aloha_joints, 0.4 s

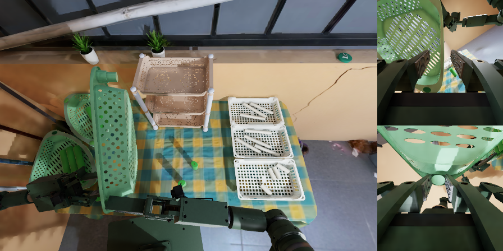R joints 101 -115 103 126 74 -96 -130, 359 -115 364, 26 95 19, -14 23 -96, 28. L joints -94 -115 95 -102 -70 90 111, 425 -25 242, -1 -100 9, -80 -4 -60, 46. Torso joints 74. Base. Camera 352 -272 700, 42 -3 -91, -16 -99 -4
[-1.633, -2.011, 1.654, -1.778, -1.214, 1.572, 1.937, 0.54, 1.763, -2.008, 1.802, 2.195, 1.297, -1.671, -2.261, 0.33, 0.074, 0.000, 0.000, 0.000]

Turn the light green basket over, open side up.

[-1.620, -2.027, 1.766, -1.748, -1.178, 1.464, 1.938, 0.54, 1.763, -2.008, 1.802, 2.195, 1.297, -1.671, -2.261, 0.00, 0.074, 0.000, 0.000, 0.000]
